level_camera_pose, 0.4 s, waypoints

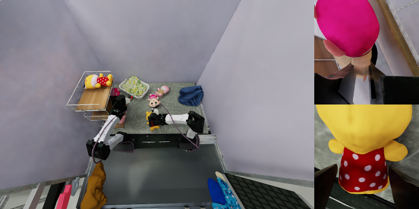R -19 915 328, -33 86 39, 92 21 32, 86. L -388 666 463, -60 28 75, -9 91 -40, 20. Camera 971, 1 86 52, 100 -1 0
R495729332467586539592521532086 L403667366440528575491591460020

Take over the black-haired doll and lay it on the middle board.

R495731331468586538592520533086 L403667366441528575492591460000
